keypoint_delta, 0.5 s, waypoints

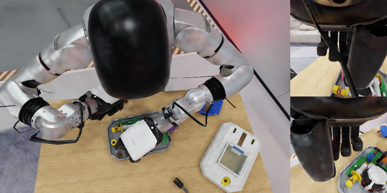R -150 631 218, -20 97 -14, 45 22 86, 32, tips 5 91 209, -10 170 199, -14 78 131, -32 80 122, -51 87 115. L -38 623 92, -20 93 30, 91 6 42, 48, tips -55 -85 192, -71 -183 185, -50 -79 119, -66 -79 108, -83 -84 96. Camera 895, 0 92 40, 100 0 0

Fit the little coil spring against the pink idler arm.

R489518558570495459517503483i500500500m500500500r500500500 L497488551545519393503510472t501504499i500496499r500500500l500500500
